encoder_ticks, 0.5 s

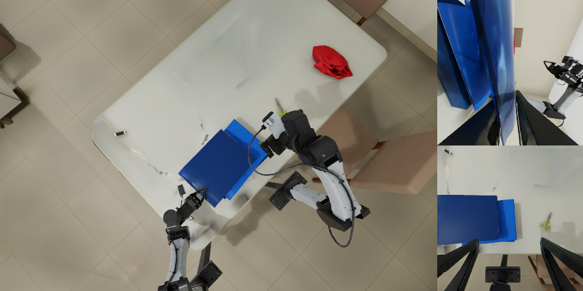R joints -13 77 98 -83 -7 -12, 279 -354 353, 47 1 -88, 1 -100 0, 98. L joints -28 110 45 44 58 -78, 301 -17 165, 2 -98 -18, 9 -17 98, 23. Camera 313 -114 1086, 10 -10 -99, -70 -71 0
1903,2929,3166,1100,1974,1909,98,1727,3294,2562,2552,2713,1165,23

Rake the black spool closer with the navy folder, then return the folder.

1903,2929,3166,1100,1974,1909,98,1727,3289,2563,2596,2740,1164,0
